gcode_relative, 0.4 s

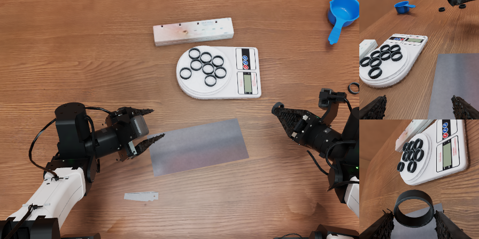R 306 -180 125, 69 60 -41, 6 -61 -79, 30. L 280 111 134, 41 -86 -31, -91 -37 -19, 54. Camera 21 46 901, 33 1 -94, -2 -100 -1

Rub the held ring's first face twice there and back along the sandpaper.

T1 G91 G1 X19.5 Y75.4 Z21.4 A18.2 B0.2 C16.3 S0.0
T2 G91 G1 X47.0 Y-28.4 Z21.0 A-11.6 B-1.3 C-10.6 S59.9
